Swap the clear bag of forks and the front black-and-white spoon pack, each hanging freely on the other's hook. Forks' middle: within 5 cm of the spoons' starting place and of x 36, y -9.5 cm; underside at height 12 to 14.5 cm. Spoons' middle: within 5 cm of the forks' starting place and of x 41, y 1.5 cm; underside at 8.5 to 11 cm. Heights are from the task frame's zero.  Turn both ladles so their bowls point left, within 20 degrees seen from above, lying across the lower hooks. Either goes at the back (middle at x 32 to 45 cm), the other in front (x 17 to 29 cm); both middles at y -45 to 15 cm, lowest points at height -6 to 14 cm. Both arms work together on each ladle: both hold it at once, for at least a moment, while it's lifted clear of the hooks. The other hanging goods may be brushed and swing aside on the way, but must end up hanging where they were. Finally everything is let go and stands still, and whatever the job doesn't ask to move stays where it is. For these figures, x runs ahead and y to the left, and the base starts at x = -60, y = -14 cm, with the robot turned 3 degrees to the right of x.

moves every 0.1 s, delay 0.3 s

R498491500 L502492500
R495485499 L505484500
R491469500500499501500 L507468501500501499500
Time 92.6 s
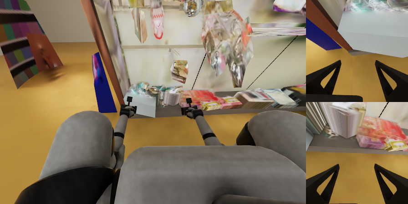C545 R580658381511568573598480504089e573602265 L442654381485565574598521501089e454602264

R489459499500499502500 L508460500500502498500
R486449499500498502500 L510450500501502498500
R484446499500498502500 L512447500500502498500e500498504
R485443500e496498507 L511443501500502498500e501497509
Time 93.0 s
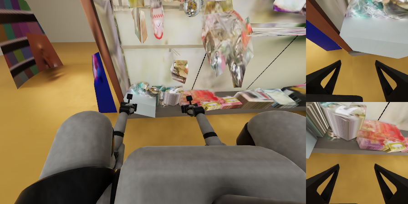C545 R578649381510568573598482504089e574602264 L444644382486566574598520500089e453601264

R484441502501498502500e494497512 L512440503501502498500
R482442502501498503500 L513438504502503498500
R482442502501498503500 L513439504501503497500
R483440502501498503500 L513440503501502497500
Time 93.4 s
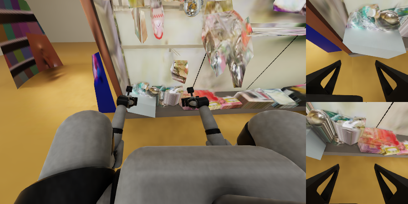C545 R572624381507568573598483506089e574601267 L449621381490567574598517498089e452600266

R483439502501498503500 L514438504501502497500
R484439502501498502500 L515438504501503498500
R484439503501498502500 L514438504502503498500
R485438503502498502500 L515437504502503497500
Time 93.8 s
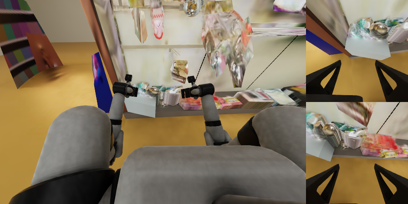C545 R566604381503568573599487509089e573598274 L453602381494567574599514495089e452596273

R488439504504497502500 L513437502501502497500
R495462501501499500500 L503456502
R499483498497502499500 L497481501
R495473499499500501500 L502477500
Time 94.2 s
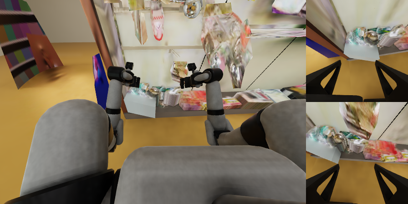C545 R562580381497565576599491512089e576588282 L465578382502566576599509490089e455586282

R492476498497500501500 L503481499e507474498
R490461501501498501500 L510459502500502498500
R492470499498500500500 L509469501
R489460501501498501500 L510458501
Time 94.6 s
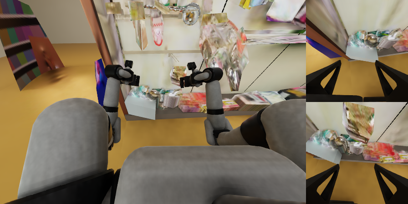C545 R561585385497565576599491511089e575592286 L463583386499566575599510492089e453588286

R491470499497500501500 L503471501
R490460501502498502500 L507461501499501499500
R491470499500499501500 L505471501
R494482498496501500500 L504482501
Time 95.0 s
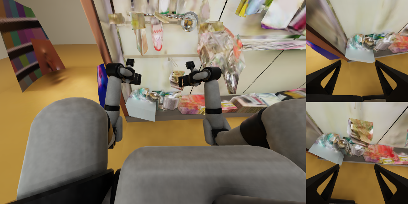C546 R555582385495564577599493513089e571591287 L464580386502565576599508490089e452587287

R491471500499499501500 L506471501499500499500
R493476498497500500500 L505479500
R490463500501498501500 L507461501500501499500
R492471499497500501500 L504471501
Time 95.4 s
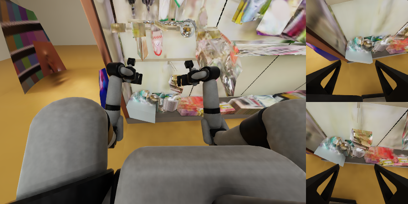C546 R552584383494564577599494513089e567592285 L465582385505565576599506488089e451588287

R490461501501498501500 L508459501500501499500
R492470499499499500500 L506471501
R495482498497501500500 L504483501
R492471500499500501500 L506470500499500499500
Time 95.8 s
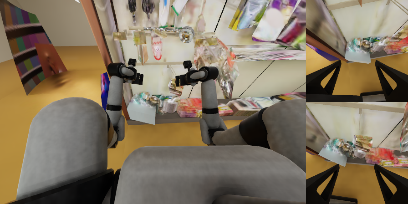C545 R550581383492563577599495514089e567591285 L468579385507565576599505487089e454587286

R493476499497500501500 L504478499
R490462501501498501500 L508462501500501499500
R492471499498500500500 L503471502
R489460501501498501500 L507460502500501499500
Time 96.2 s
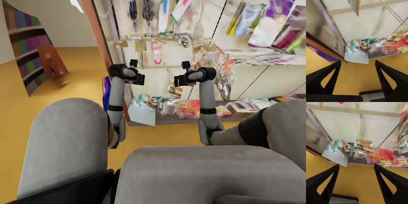C546 R551585389491563577599496514089e568594291 L473583390509565575599503486089e457591292

R492470499497500501500 L506471501
R490461500502499501500 L508460501502501499500
R492470498499500500500 L505471501
R489460498500500501500 L508459501504501498500
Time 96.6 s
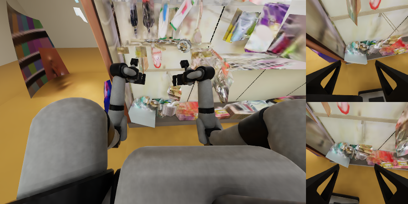C545 R544581385488562577598498517089e564592287 L472580385509564576599502486089e457589287

R486448500505500502480 L510448502509501497480e511473498
R481435500510499503480 L512436502514501496480e515480503
R482436501515499504489 L513440502516502496489
R484443501518499504500 L511449503517502496500
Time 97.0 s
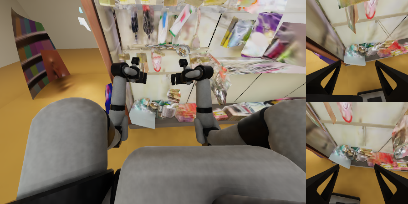C545 R540574380488559580599499516080e560590283 L474572382511559580599501485080e457587283

R486455501518500503500 L508455503519501497500
R488460501519500503500 L507458503519500497500e506505495
R489463501519500503500e494505492 L507463502519501497500e507506493
R489467500518500502500e491506491 L507467502518501496500
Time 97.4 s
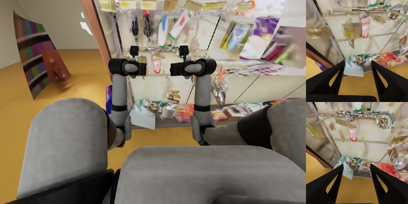C546 R536558384485537592599501516068e558593288 L481558388517537591598499482068e462592289

R486467500518499504500 L507466501518501497500
R485463500519499504500 L506465502518500497500
R487464501518499503500 L507464501519501497500
R487466501518499503500e487501496 L507465501519501497500e510503496
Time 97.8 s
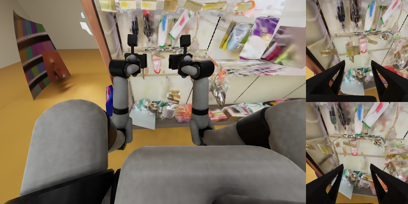C546 R532543385485510598599500515068e556595286 L483543389517511598598499482068e463594287

R490475502514500502500e483502495 L506473502515501498500e512503498
R489481501510499503500 L507480502511501498500
R493491502505499501500 L504491502505500499500
R496499501 L503499502
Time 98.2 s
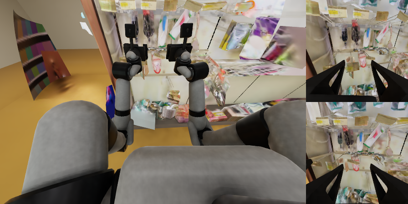C546 R528527384485483597599500515068e555595285 L484528389518484597598500482068e465595286

R497502501 L502502502
R497502501 L502502502
R496501501 L502502502
R497501501 L502502502
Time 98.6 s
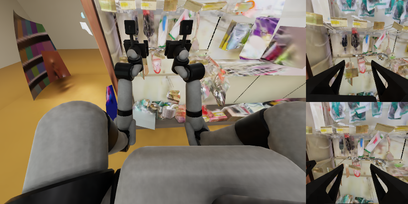C546 R528525385486478597599501515068e552596285 L485525389517479596598499482068e466595286

R497502501
Re496500498
hold
hold
hold
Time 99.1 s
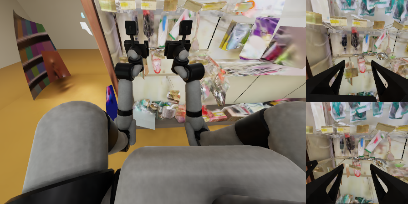C546 R527525385485478596599499515068e552596285 L485526389517479596598500482068e466595286

hold
B505501500
B509502500
B514504501
B517505501
B518506501
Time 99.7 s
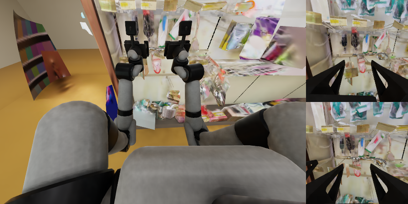C546 R527525385485479596599500516068e551596286 L485526390517480596598500482068e466595287

B519506502
B519506502
B519505502
B518505501
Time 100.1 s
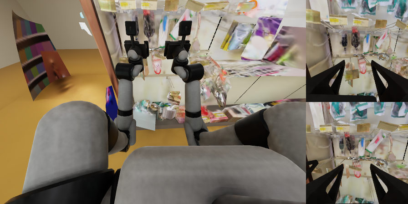C545 R522525388483478596599500517068e548596289 L481526392516480597599500484068e463595289

B518505501
B518506502
B518506502
B519506502
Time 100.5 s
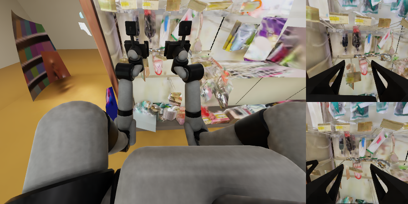C545 R526524385483478596598500518068e553595285 L485525389515480597599500484068e468594285

B519506502
B519506502
B518506502
B518505502
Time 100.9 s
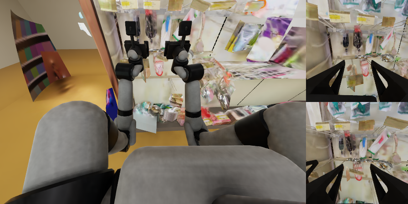C546 R524524387482479596598500518068e551594287 L482524390515480597599500485068e466594286

B518505502
B518505502
B518506502
B518506502
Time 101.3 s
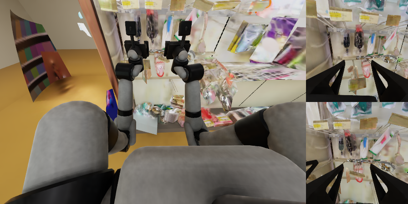C545 R523523385483479596598500518068e549594285 L481524389516480597599500484068e465593285

B519506501
B519506502
B519506502
B519506502
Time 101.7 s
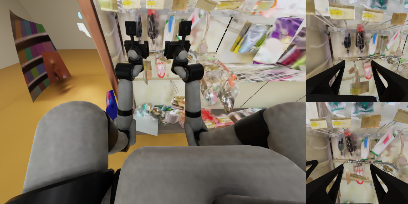C546 R523528385483479596598500518068e549599286 L482529389515480597599500484068e465598285

B518505502
B518505502
B518505502
B518506502
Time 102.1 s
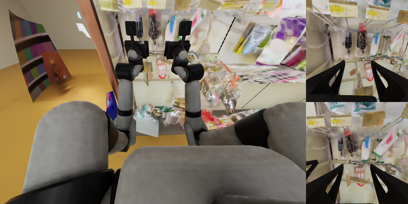C545 R521521388482479596598500519068e549591288 L480521391515480597599500485068e464591287

B519506501
B519506502
B519506502
B519505502
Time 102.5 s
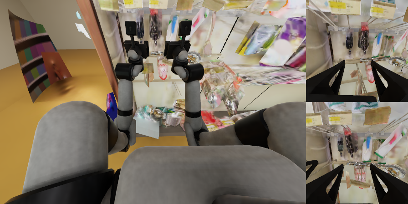C545 R523526386483479596599500517068e549596286 L482526390516480597599500484068e464596286

B518505502
B518505502
B518506502
B518506502
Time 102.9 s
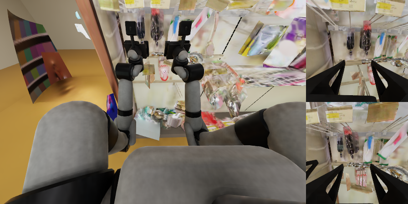C546 R524527386484479596599500517068e549598286 L482528390516480597599500483068e465597286

B519506501
B519506502
B519506502
B518506502
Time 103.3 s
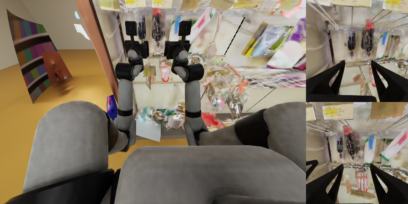C545 R527524389482479596598500519068e554594290 L485524393514480597599500485068e469594289

B518505502
B518505502
B518505502
B519506502
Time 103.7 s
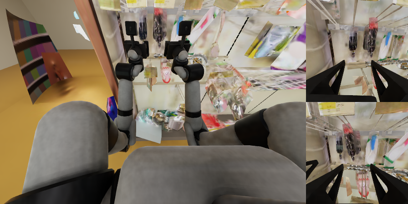C545 R526522383483479596598500518068e552592284 L485522387516480597599500484068e468592283

B519506502
B519506502
B518506502
B518506501
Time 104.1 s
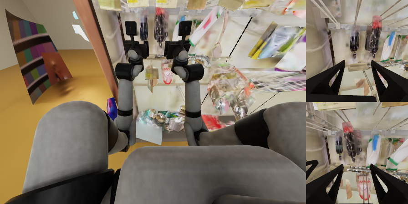C545 R521526385482479596598500518068e548597285 L480527388515480597599500485068e463596284

B518505501
B518505502
B519505502
B514504502
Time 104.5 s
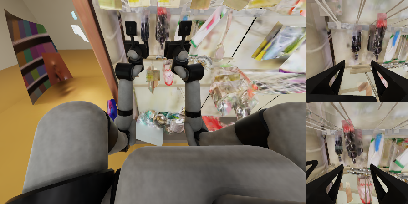C546 R522524387482479596598500518068e549595288 L481525391515480597599500485068e465595287

B509503501
B505502500
hold
hold
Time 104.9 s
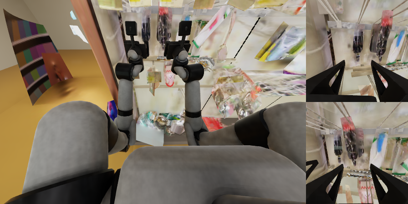C545 R526528387484479596599500517068e551598287 L484528391517480596599500483068e466598287

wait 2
R498499506499500500505 L501500507500500500505
R495499512498500500505 L502501514499500500505
R491498520497500499500 L505504526497500501500
R490495524497500500500e479485513 L507499532498501501500
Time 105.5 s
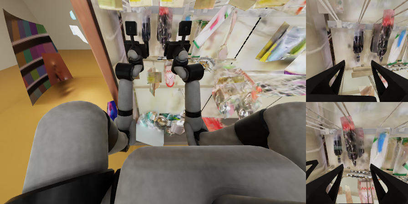C545 R524521389483479596598500518069e550590289 L483522393515480597599499484069e466590289

R493495519e479488509 L506497526
R492495518498500501500 L505498525498501500500e512486514
R492498523497500499500 L506499530497500501500e513483517
R491497525497500499500 L506500532497500500500
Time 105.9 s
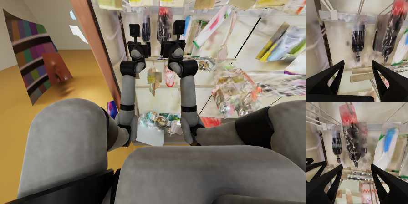C545 R520522397482484597598500518072e546587293 L486525404517484597599499483071e468586294

R493492520e484484510 L505496528498500500500
R495492517500500500500e485486508 L503495525
R496494513 L503495518
R497494512 L503494514
